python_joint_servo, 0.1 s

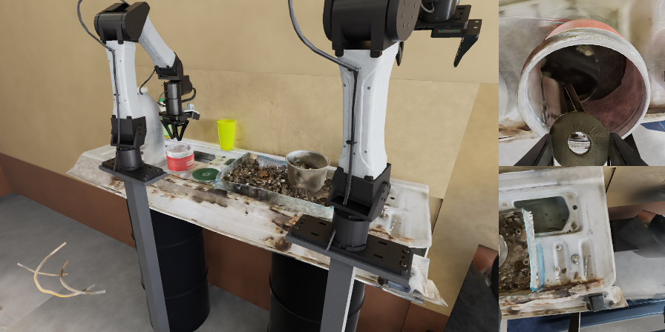R joints -14 76 98 -84 -6 -11, 270 -358 411, 49 -1 -87, -2 -100 0, 98. L joints 17 95 54 -50 -1 22, 252 389 125, -2 2 -100, -9 -100 -2, 34. Camera -448 -387 440, 77 50 -40, 54 -84 0
right.servo_j([-0.236, 1.325, 1.717, -1.466, -0.102, -0.187])
right.gripper.move(0.098)
left.servo_j([0.290, 1.660, 0.946, -0.873, -0.022, 0.379])
left.gripper.move(0.034)

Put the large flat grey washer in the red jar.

left.servo_j([0.287, 1.657, 0.943, -0.860, -0.007, 0.379])
left.gripper.move(0.022)
